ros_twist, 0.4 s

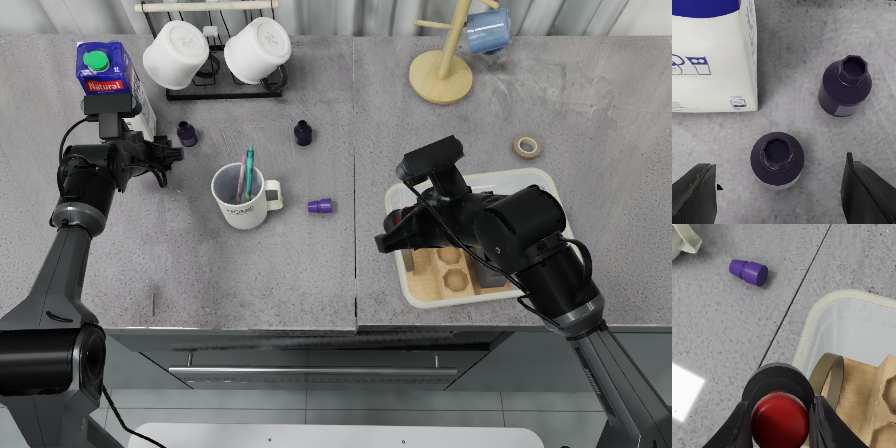R 318 -92 218, 45 35 -82, 48 -87 -10, 23. L 494 328 97, 64 6 -77, 9 -100 0, 51. Camera -3 8 849, 44 0 -90, 1 -100 1

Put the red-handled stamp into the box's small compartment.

right_twist: {linear: {x: -0.058, y: -0.085, z: -0.040}, angular: {x: 0.00, y: 0.13, z: -0.21}}
right_gripper: {position: 0.000}
left_twist: {linear: {x: 0.000, y: 0.000, z: 0.000}, angular: {x: 0.00, y: 0.00, z: 0.00}}
left_gripper: {position: 0.050}
